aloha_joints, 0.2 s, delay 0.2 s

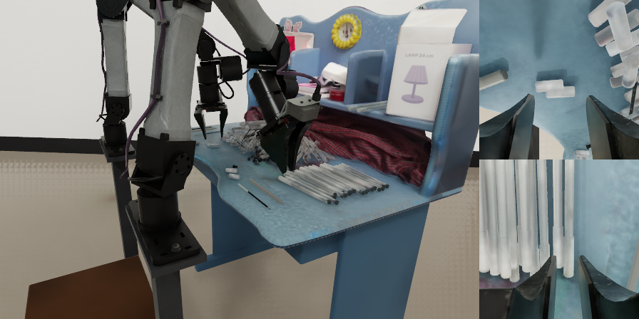R joints 24 103 65 -61 36 111, 293 -196 44, 14 -58 -80, -99 -12 -8, 19. L joints -16 93 56 -48 0 -82, 259 137 37, 8 -3 -100, 91 -41 8, 44. Camera -100 -725 291, 43 83 -34, 89 -46 0
[-0.284, 1.624, 0.976, -0.842, 0.005, -1.433, 0.50, 0.424, 1.789, 1.143, -1.066, 0.622, 1.943, 0.21]

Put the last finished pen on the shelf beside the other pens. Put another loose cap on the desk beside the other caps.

[-0.286, 1.649, 0.978, -0.838, 0.001, -1.434, 0.51, 0.422, 1.817, 1.155, -1.072, 0.621, 1.940, 0.21]
